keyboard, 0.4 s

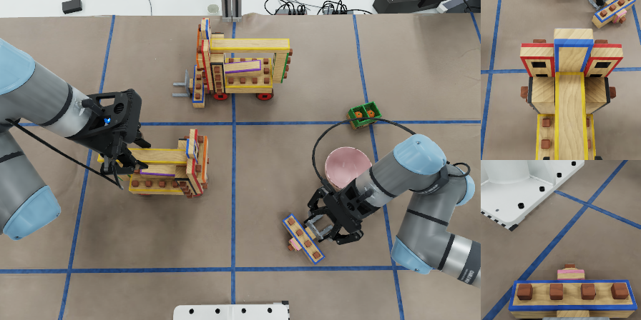R 184 768 105, -47 82 -33, -57 0 82, 52. L -200 601 234, 35 94 -2, -3 -2 -100, 45. Camera 805, 0 94 35, 100 0 0

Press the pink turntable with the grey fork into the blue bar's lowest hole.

R> x41 L> a22 r25 l2
